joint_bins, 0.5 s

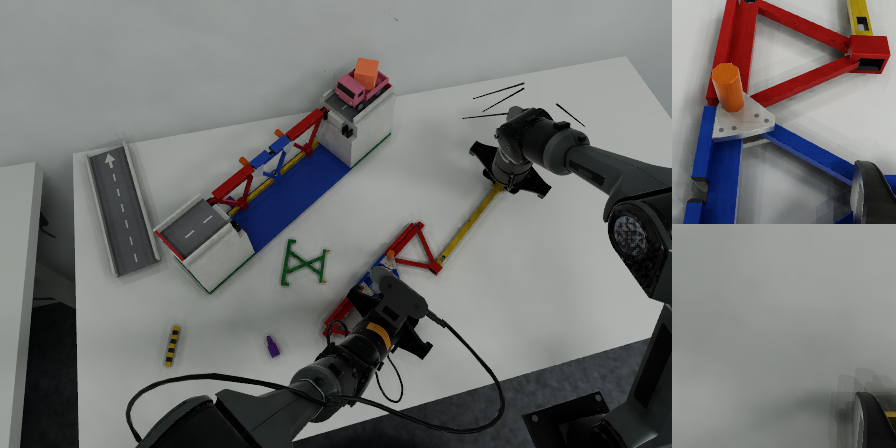R joints 0 122 -81 -19 44 68, 433 -354 18, 17 -25 -95, -82 -58 1, 17. L joints -59 118 -53 -8 -25 6, 263 -110 21, 44 -65 -62, -82 -57 0, 20. Camera 98 54 740, 41 -11 -90, -26 -97 0

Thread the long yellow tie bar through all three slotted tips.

128 129 128 128 127 128 8 128 128 128 128 128 128 21
